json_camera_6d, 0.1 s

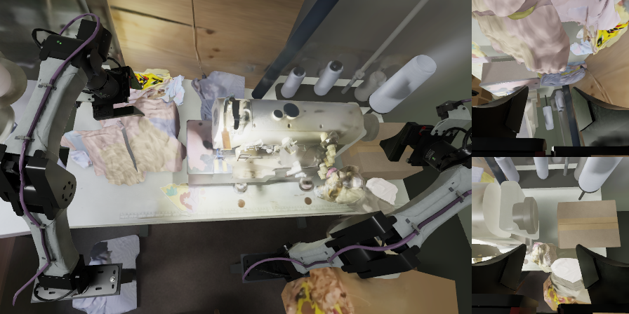R 430 -36 699, -15 -55 82, 98 2 19, 87. L -272 -155 738, 6 19 98, -14 -97 19, 76. Camera 852, 17 -39 -90
{"right": {"position": [0.430, -0.036, 0.699], "rotation": [0.122, -0.834, -0.538, 0.981, 0.020, 0.192], "gripper": 0.087}, "left": {"position": [-0.272, -0.155, 0.738], "rotation": [-0.989, 0.145, 0.033, -0.136, -0.972, 0.194], "gripper": 0.076}}

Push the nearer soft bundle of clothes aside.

{"right": {"position": [0.430, -0.037, 0.699], "rotation": [0.122, -0.834, -0.538, 0.981, 0.019, 0.192], "gripper": 0.087}, "left": {"position": [-0.285, -0.179, 0.672], "rotation": [-0.990, 0.127, 0.055, -0.127, -0.992, 0.004], "gripper": 0.071}}
